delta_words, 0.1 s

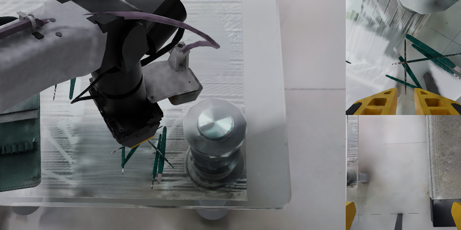R 368 391 272, 2 87 49, 100 1 -6, 94. L -93 644 305, 0 100 0, 48 0 -88, 15. Camera 696, -5 89 45, 100 6 0

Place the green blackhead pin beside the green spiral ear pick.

R right 0 tipaway 0 L down 7 tipnear 1 open 2
